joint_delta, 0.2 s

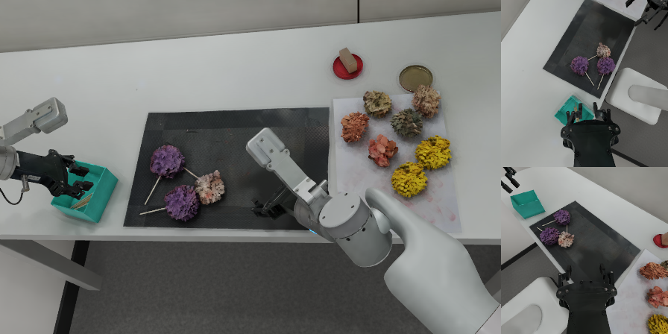R joints 43 52 -60 -106 60 39 1, 486 -61 92, 51 56 -66, 76 -65 3, 70. L joints -85 63 92 -82 -42 38 -58, 486 293 128, 22 -42 -88, -86 -52 4, 27. Camera 155 -205 853, 43 22 -88, 10 -98 -19

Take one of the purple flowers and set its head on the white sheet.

R568406456559453536573501 L515513490487481460505501
